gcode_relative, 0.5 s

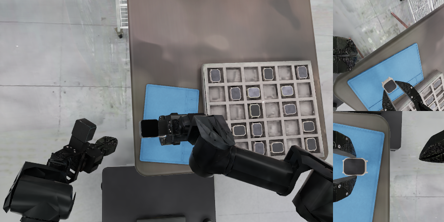R 325 73 -92, -1 22 -98, 100 5 1, 39. L 294 228 -84, 28 -52 -81, -56 -77 30, 0. Camera 281 190 843, 12 -15 -98, -2 -99 14

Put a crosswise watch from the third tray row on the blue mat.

T1 G91 G1 X-0.8 Y3.0 Z-16.2 A-0.1 B0.0 C-0.1 S28.1
